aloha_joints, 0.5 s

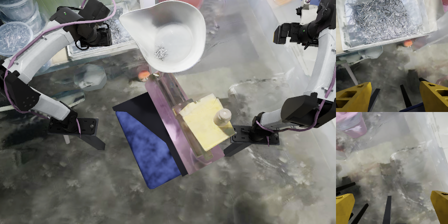R joints -13 78 97 -83 -6 -11, 279 -449 304, 45 -1 -89, -2 -100 0, 94. L joints -34 82 82 -68 -20 -39, 292 271 229, 48 9 -87, 16 -99 -1, 60. Camera -262 -20 969, 34 1 -94, 5 -100 1
[-0.588, 1.438, 1.430, -1.183, -0.348, -0.680, 0.63, -0.232, 1.365, 1.700, -1.446, -0.101, -0.193, 1.00]

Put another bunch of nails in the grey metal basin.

[-0.443, 1.592, 1.425, -1.077, -0.312, -0.748, 0.64, -0.232, 1.365, 1.700, -1.446, -0.101, -0.193, 1.00]
